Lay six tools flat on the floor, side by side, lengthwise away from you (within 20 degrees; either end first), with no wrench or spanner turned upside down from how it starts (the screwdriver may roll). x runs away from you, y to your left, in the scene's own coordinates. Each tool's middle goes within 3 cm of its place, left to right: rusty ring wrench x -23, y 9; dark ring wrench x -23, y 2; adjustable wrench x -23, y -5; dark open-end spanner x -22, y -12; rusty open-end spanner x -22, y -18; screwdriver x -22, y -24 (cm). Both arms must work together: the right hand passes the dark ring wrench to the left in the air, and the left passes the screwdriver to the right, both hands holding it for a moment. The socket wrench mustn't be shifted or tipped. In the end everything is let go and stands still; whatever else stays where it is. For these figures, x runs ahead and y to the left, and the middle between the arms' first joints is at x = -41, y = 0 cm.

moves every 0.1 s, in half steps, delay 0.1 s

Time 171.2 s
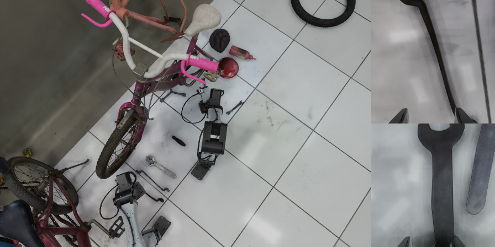C576 R527853371477585547592502540026 L439830246496600506578499563030

R505476533509504499500
R505474533509502499500
R504472531511502498500
R504472531511502498500
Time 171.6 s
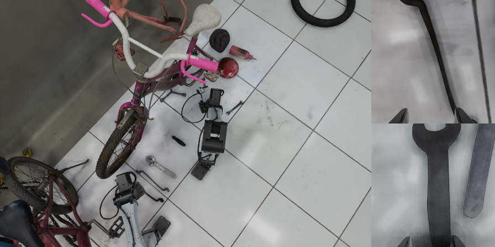C576 R527854372478585547592502539026 L439830246496600506578499563030

R504472531509502499500
R502478525509502499500
R501486516
R501496504
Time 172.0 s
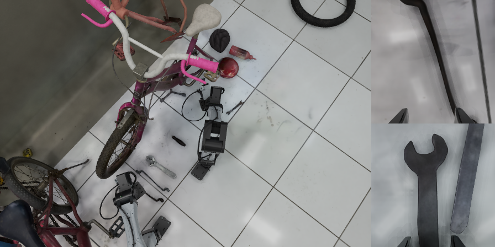C576 R528851376479584550592500538026 L439830246496600506578499563030

R499496503
R498496501
R498496501
R498496501
R498496501
R498496501
R498496501
R498496501
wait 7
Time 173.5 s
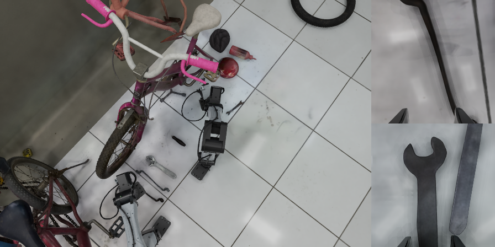C576 R528851376479583551593500538026 L439830246496600506578499563030

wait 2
R496506505500498500500
R493512507
R493512504
R495520503496498501500
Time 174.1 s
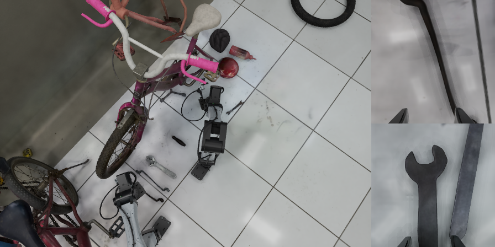C576 R527850377479582553592499539026 L439830246496600506578499563030

R495526503493498500500
R495528503493498500500
R494532502493498500500
R495534503493500500500
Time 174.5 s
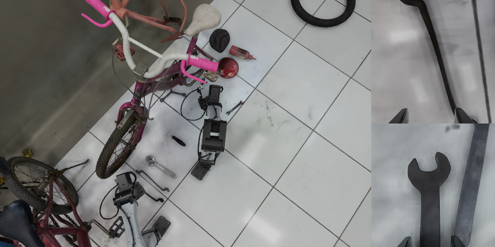C576 R526851378478582553592499540026 L439830246496600506578499563030

R497532502493500500500
R499528498493500500500
R501522497494500502500
R499522496494500502500
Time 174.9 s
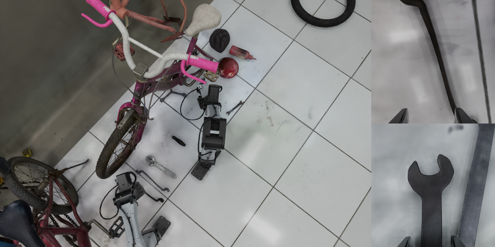C576 R525852379478582553591498540026 L439830246496600506578499563030

R499522496494500502500
R499522496494500502500
R498518494494500502500
R501508497
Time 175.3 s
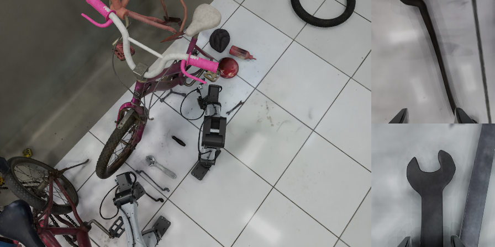C576 R525854379478583551591499540026 L439830246496600506578499563030

hold
hold
hold
hold
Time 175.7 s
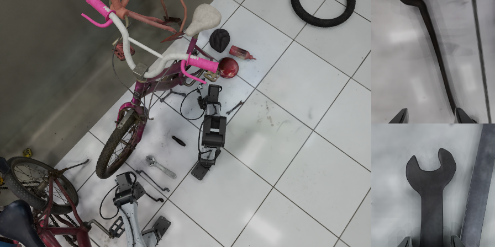C576 R525855379478583551591499540026 L439830246496600506578499563030

R501508497
R501514497
R499512498
R499508496
R498508494
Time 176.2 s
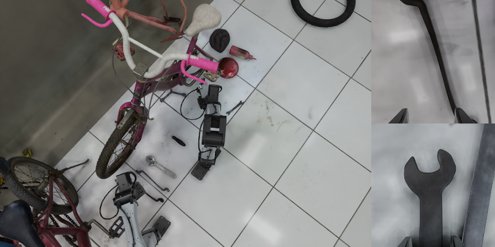C576 R525855380478583551591499540026 L439830246496600506578499563030

R498508494
R500508493498500501474
R500508493498500501474
R500508493497500499485
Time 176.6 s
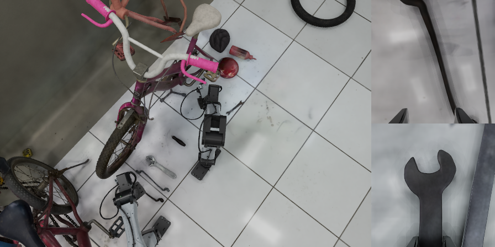C576 R525855380478583551591500541016 L439830246496600506578499563030

R497508492497498499485
R500508493497500499485
R500508493
R500508493
R500508493
R500508493
R500508493
R500508493
R500508493
R500508493
R504484488
R507462481
R510442472
R516428473
R517424472513498498490
